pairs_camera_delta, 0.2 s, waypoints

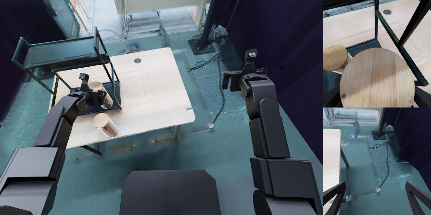R 304 -130 571, 12 -47 87, 98 -6 -16, 99. L -305 -73 694, 18 -36 92, 98 16 -13, 65. Base. Camera 715, -2 -47 -88

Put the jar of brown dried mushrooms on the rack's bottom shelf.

L: position x=-2 y=-5 z=+6 rotation rx=+0.1 ry=-0.2 rz=+0.2 grip=-41 | base forward=+0 left=+0 turn_left=+0.0
